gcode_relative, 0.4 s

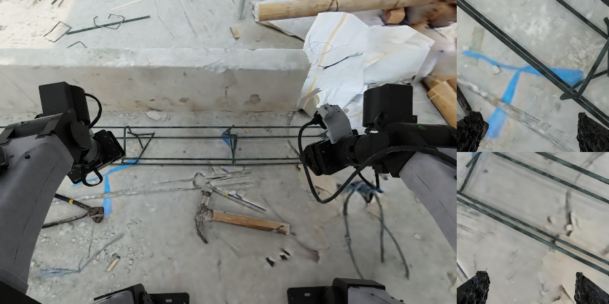R 311 -186 154, 41 27 -87, 40 -91 -9, 62. L 317 320 131, 29 26 -92, 59 -81 -4, 69. Camera 68 35 641, 46 -4 -89, -4 -100 2

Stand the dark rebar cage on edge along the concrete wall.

T1 G91 G1 X20.3 Y-34.7 Z1.3 A-3.0 B2.8 C-9.3 S62.7
T2 G91 G1 X19.7 Y-8.4 Z2.2 A-3.3 B2.0 C-9.1 S69.9
